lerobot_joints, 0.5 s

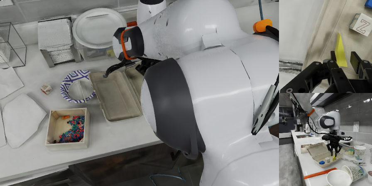R joints -8 17 -7 -122 1 137 -35, 544 -144 46, -4 -1 -100, -33 94 1, 32. Camera 86 132 802, 45 -22 -86, -45 -89 0
{"j1.pos": -7.7, "j2.pos": 16.6, "j3.pos": -7.0, "j4.pos": -122.1, "j5.pos": 1.5, "j6.pos": 137.3, "j7.pos": -35.3, "grip.pos": 37}

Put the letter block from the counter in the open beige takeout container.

{"j1.pos": -0.5, "j2.pos": 11.6, "j3.pos": -1.9, "j4.pos": -114.6, "j5.pos": -0.4, "j6.pos": 125.7, "j7.pos": -24.0, "grip.pos": 37}
